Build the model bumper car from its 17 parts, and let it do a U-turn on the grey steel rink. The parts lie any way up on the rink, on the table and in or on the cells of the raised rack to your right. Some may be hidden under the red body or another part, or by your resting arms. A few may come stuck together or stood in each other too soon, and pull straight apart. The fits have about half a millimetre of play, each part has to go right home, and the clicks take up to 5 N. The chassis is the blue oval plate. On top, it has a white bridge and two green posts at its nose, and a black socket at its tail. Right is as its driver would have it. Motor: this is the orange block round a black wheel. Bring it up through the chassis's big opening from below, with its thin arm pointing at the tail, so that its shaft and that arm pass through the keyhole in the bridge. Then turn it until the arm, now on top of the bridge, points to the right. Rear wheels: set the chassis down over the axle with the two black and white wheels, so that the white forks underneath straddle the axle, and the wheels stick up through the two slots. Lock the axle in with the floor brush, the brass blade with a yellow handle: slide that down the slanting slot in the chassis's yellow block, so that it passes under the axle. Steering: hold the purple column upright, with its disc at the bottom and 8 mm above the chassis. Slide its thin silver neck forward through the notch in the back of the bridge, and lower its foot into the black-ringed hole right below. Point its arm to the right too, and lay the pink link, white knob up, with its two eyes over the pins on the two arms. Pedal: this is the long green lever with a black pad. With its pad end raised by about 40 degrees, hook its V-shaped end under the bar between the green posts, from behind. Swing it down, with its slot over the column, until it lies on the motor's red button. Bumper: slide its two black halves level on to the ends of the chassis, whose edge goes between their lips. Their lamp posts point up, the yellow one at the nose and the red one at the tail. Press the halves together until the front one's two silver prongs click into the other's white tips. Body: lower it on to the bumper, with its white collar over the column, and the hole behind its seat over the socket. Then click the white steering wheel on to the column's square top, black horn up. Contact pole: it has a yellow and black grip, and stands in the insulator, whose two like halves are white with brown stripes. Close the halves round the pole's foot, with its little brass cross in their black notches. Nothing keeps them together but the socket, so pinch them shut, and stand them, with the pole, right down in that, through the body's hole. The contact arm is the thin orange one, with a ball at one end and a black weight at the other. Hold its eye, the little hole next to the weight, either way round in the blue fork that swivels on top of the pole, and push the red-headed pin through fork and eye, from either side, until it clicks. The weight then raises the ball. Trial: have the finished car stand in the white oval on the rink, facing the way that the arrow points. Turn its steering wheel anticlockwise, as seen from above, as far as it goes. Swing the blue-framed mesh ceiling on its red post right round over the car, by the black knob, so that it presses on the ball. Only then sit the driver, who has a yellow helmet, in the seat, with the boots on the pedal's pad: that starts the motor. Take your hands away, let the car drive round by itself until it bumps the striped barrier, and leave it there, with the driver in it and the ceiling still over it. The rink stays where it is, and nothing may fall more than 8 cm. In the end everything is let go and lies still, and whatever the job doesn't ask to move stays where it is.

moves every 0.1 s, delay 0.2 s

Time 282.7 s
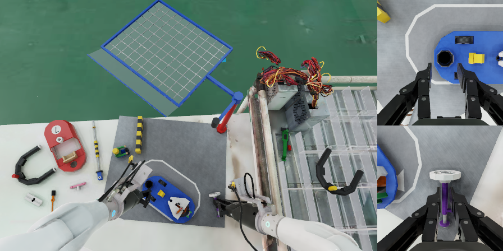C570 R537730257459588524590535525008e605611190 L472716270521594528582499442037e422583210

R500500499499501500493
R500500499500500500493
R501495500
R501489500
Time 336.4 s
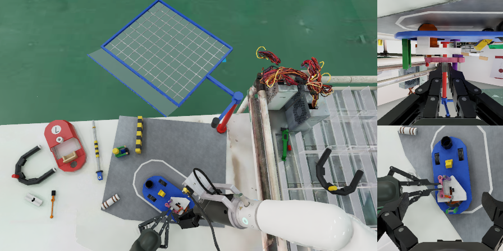C570 R505690256448585512562527573100e576562209 L496716251553534578417500556008e429650126

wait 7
L500500499500500500514
L500500499500500500510
L500500500500500500507
L500500500
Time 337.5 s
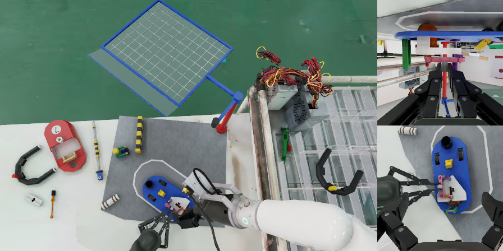C570 R505690256448585512562527573100e576562209 L496716251553534578417500556016e429650126

L500501500
L499501500
R508488503499503497500 L497499496
R516475507498506494500 L495497493
R518467510498506493500 L493496491
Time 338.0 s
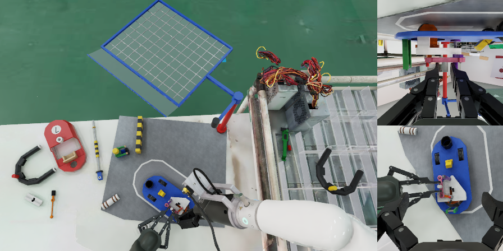C570 R507689255450586512564527572100e575559208 L496715251553534578418500557017e428649126

R512479504499503496500e501483494 L494497495
R515481505499504496489e505485493 L492496492
R523478507499507494489 L490493487
R524471512500508493492 L488493484
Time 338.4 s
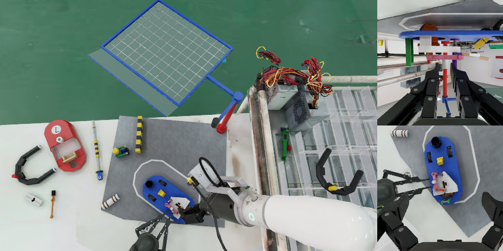C570 R513680258457589513572525565098e572549206 L494714248553534578418499557017e426648122

R515483505499504495500 L492495490e489493493
R518485505499505495491e502491495 L497497496e492496500
R525483507499509494491e504488492
R530477512501509493493
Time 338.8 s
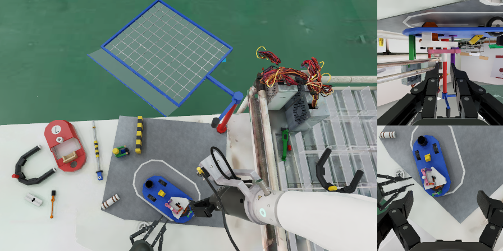C570 R521671261466593516580519557087e570542202 L491713243553535578417500556017e423646119

R519485507500505495500
R522491505500505495490
R530493506501508494491e509494494
R537490509502510494493e512493493
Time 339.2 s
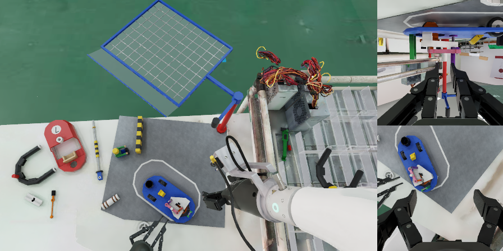C570 R530665264475595519587513548078e570538200 L491713243553534578417500556017e423645119

R524492507501505496500
R524493508502506496490
R530494509502509495491
R536493513503510495493e510496495
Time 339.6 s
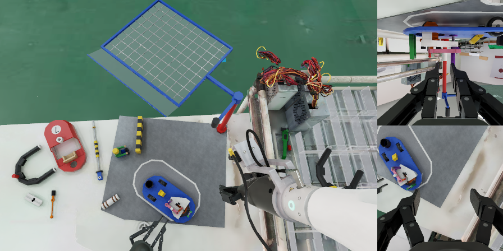C570 R541662267484596523592506538069e572536198 L491712243553534578417500556017e423645119

R524495510503507497500e514500497
R524498509503506497491
R529498512504509496491 Le495499503
R536498516505511496494 Le495499504
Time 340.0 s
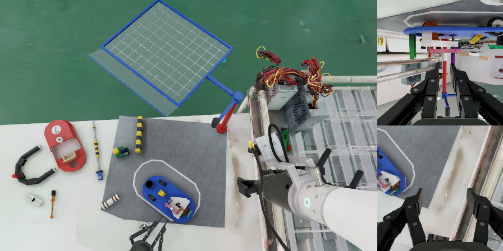C570 R552660271492596528596500527061e574534196 L491712243553534578417500556017e422645119

R522499510503506497500e511502498
R521504511504507498491e515504499
R527510514506509498491
R531512514507510498493
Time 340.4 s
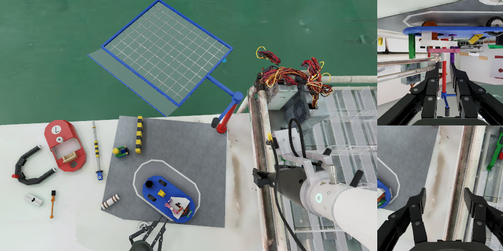C570 R563660277501594535599494514053e575533195 L491712243553534578417500556017e421645120

R529515514506508499489
R526519514506507500490e512512505
R527523513506508501494e513515507
R518517506503503500500
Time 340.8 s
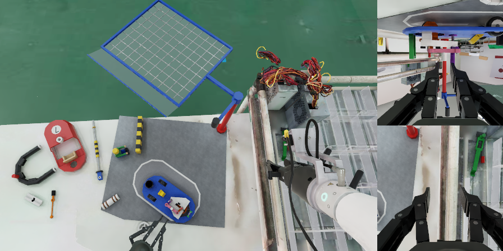C570 R575665283507590543600493499039e577535196 L491712243553534578417500556017e421645120

R517517506503503500500
R521522509504504501500
R526529506503504501500e513521509
R517519505502503501500e515517505
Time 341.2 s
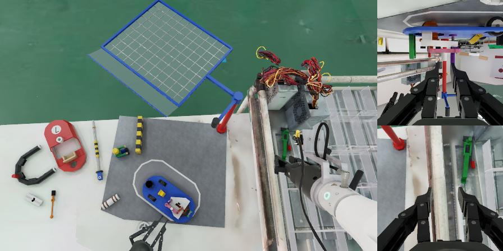C570 R583673286509588547600494493038e580540198 L491712243553534578417500556017e421645120

R516520504502502501500
R515522508503503502500
R518525503501503501500
R513520504501502501500
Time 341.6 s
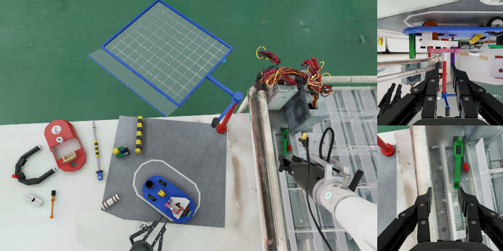C570 R590682289509586550599497487038e583547201 L491712243553534578417500556017e421645120

R510513504 Le496499504
R508512502501501500500 Le495499504
R506510504
R504510503
